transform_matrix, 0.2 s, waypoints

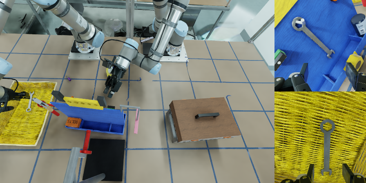R 509 -633 76, -31 -6 -95, 21 -98 -1, 51. L 526 -115 173, 76 -43 -49, -65 -50 -57, 65. Camera 860 13 813, -48 5 -87, 1 100 5
right matrix: 0.928 0.209 -0.308 0.509 0.200 -0.978 -0.060 -0.633 -0.314 -0.006 -0.949 0.076; gripper: 0.051
left matrix: 0.005 -0.655 0.756 0.526 -0.752 -0.501 -0.429 -0.115 0.659 -0.566 -0.495 0.173; gripper: 0.065

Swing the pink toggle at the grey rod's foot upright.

right matrix: 0.928 0.210 -0.308 0.509 0.201 -0.978 -0.062 -0.633 -0.314 -0.005 -0.949 0.076; gripper: 0.050
left matrix: -0.109 -0.660 0.743 0.511 -0.789 -0.397 -0.469 -0.093 0.604 -0.638 -0.478 0.183
